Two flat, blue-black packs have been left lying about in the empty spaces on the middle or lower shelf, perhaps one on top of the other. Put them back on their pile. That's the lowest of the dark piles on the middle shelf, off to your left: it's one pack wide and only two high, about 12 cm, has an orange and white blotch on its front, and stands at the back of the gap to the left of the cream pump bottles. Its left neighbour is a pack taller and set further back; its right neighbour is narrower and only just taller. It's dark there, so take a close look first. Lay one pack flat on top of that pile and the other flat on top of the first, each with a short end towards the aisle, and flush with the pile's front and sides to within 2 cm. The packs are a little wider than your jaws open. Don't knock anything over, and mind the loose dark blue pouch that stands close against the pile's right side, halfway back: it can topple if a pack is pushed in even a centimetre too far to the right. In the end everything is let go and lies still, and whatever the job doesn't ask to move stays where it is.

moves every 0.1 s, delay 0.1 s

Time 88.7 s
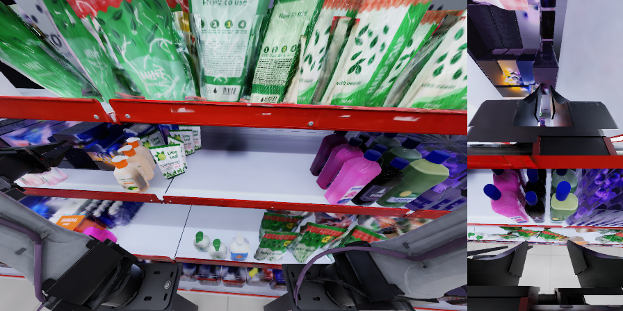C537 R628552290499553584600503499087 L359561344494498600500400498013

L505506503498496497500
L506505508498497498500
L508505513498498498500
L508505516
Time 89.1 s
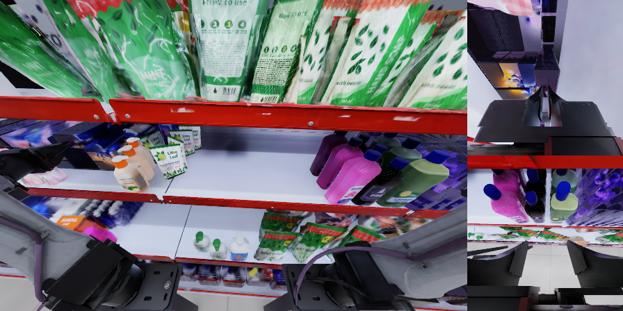C537 R628552290499553584600503499087 L359561346491498600499400498009

L506505517
L505504518
L503504518
L501506518498499497500
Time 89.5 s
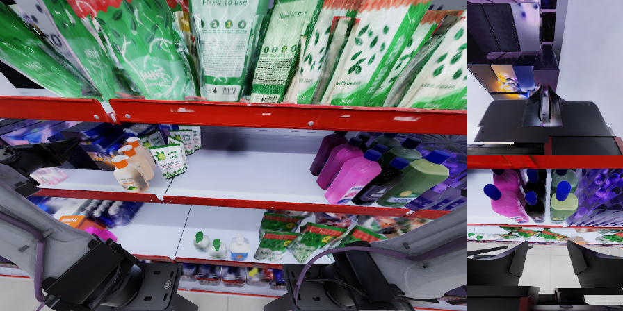C537 R628552290499553584600503499087 L361560352491498600500400498009

L501509517497499496500
L500512517497499495500
L500516515496499494500
L500519512495499494500
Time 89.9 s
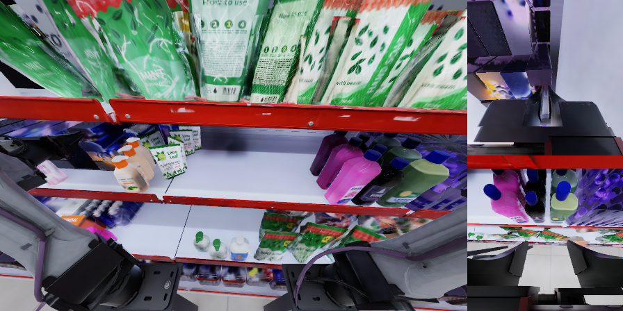C537 R628552290499553584600503499087 L361557357491496600503400496009

L500520507495499494500
L500520506495499494500
L501518491495500494500
L500516476495500494500
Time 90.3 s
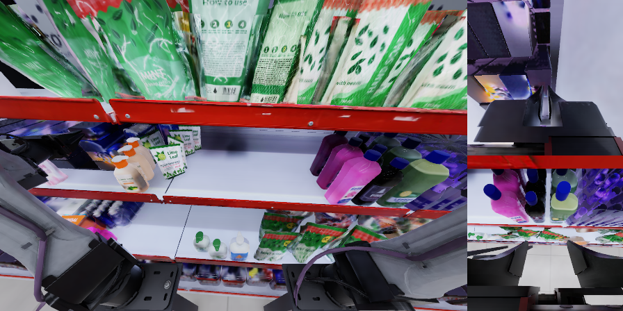C537 R628552290499553584600503499087 L361557358491496599503400496009

L501516477495500494500
L504513466496502494539
L509509463496504495539
L513505461496505495525
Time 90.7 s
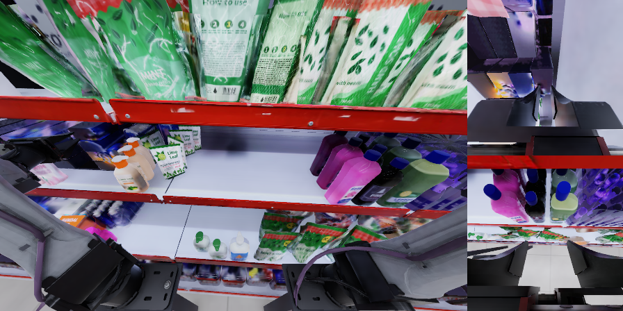C537 R628552290499553584600503499087 L358559352489497599501400497035

L513502471497505496500
L516503477497506496540
L516507480497506495540
L515509478497506494525
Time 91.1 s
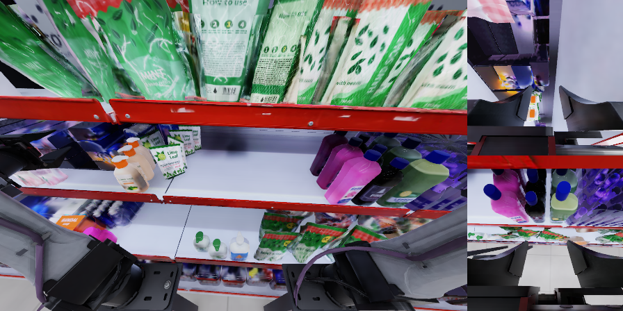C537 R628552290499553584600503499087 L358557344490497599502400497074

L513508478497505494500
L513507481497504495500
L515506484497504495500
L514507485497504494500
